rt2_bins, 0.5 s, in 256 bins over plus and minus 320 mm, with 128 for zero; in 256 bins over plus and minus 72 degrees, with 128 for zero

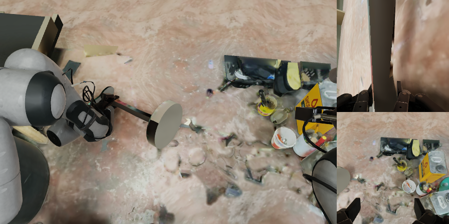R 356 -358 528, 50 0 -87, 2 -100 1, 89. L 595 242 39, 73 -40 -56, -58 7 -81, 38. Camera 73 -29 1084, 42 3 -91, 7 -100 0

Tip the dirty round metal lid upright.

0 128 128 128 128 128 128 0 127 126 132 133 125 128 255
